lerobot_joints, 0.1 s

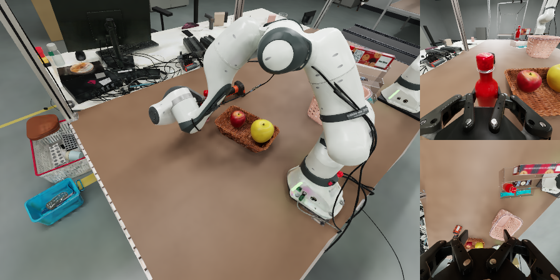R joints 2 -7 21 -105 24 97 86, 439 -223 454, -15 35 -93, -92 -38 0, 88. L joints 20 42 12 -103 -66 95 149, 569 609 89, 17 -89 -42, -98 -18 -1, 51. Camera -45 1149 768, 47 -46 -75, -63 -77 7
{"right_j1.pos": 1.9, "right_j2.pos": -7.4, "right_j3.pos": 21.5, "right_j4.pos": -104.5, "right_j5.pos": 23.8, "right_j6.pos": 96.5, "right_j7.pos": 86.4, "right_grip.pos": 100, "left_j1.pos": 20.4, "left_j2.pos": 42.1, "left_j3.pos": 11.7, "left_j4.pos": -103.1, "left_j5.pos": -65.7, "left_j6.pos": 94.6, "left_j7.pos": 149.3, "left_grip.pos": 58}

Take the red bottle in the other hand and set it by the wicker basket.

{"right_j1.pos": 1.9, "right_j2.pos": -7.4, "right_j3.pos": 21.5, "right_j4.pos": -104.5, "right_j5.pos": 23.8, "right_j6.pos": 96.5, "right_j7.pos": 86.4, "right_grip.pos": 100, "left_j1.pos": 20.6, "left_j2.pos": 42.7, "left_j3.pos": 11.5, "left_j4.pos": -102.3, "left_j5.pos": -65.0, "left_j6.pos": 94.4, "left_j7.pos": 148.6, "left_grip.pos": 14}
